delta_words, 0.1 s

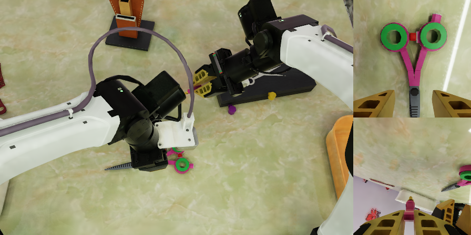R 69 591 351, -74 67 -7, 34 29 -90, 7. L -21 643 216, 22 97 3, 17 0 -99, 36. Camera 707, 3 91 42, 100 -4 0

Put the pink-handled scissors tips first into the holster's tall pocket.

R left 1 up 1 near 2 ccw 1 close 7 L left 3 down 5 tipnear 1 ccw 1 tipleft 3
